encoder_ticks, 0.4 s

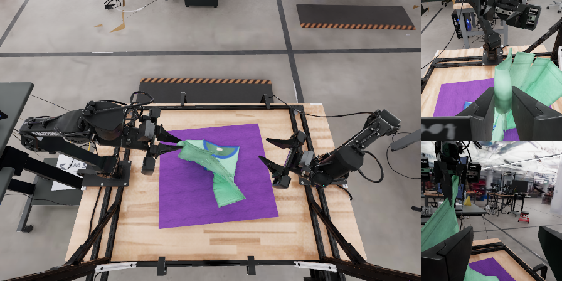R joints 36 55 38 33 60 -20, -32 -155 384, 43 89 14, 89 -44 11, 56. L joints -9 68 85 -40 -9 -1, -30 103 421, 2 -92 -39, -100 0 -5, 12. Camera -253 8 928, 42 0 -91, -1 -100 -1
2460,2668,2478,2425,2732,1817,56,1945,2822,3020,1589,1942,2038,12

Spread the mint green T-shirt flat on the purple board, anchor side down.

2460,2668,2478,2425,2732,1817,55,1957,2870,3120,1518,1933,2025,0
